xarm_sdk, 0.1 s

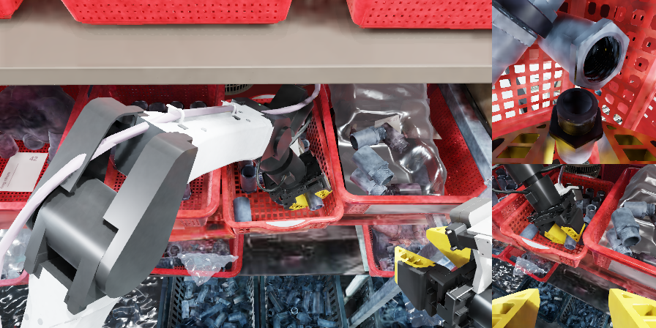R 216 -222 212, 80 39 -45, 45 -89 2, 47. L 375 -132 62, -4 -55 -83, 18 -82 54, 28. Camera 52 -5 617, 58 -1 -81, -1 -100 0
right.set_servo_cartesian([216.0, -221.7, 211.7, 178.1, -63.0, 28.2])
right.set_gripper_position(423)
left.set_servo_cartesian([375.5, -131.7, 62.5, 147.2, 7.3, 7.5])
left.set_gripper_position(253)

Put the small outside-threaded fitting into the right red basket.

right.set_servo_cartesian([215.9, -221.6, 211.7, 178.0, -63.0, 28.2])
left.set_servo_cartesian([370.3, -113.3, 69.6, 149.2, -0.3, 6.2])
left.set_gripper_position(0)
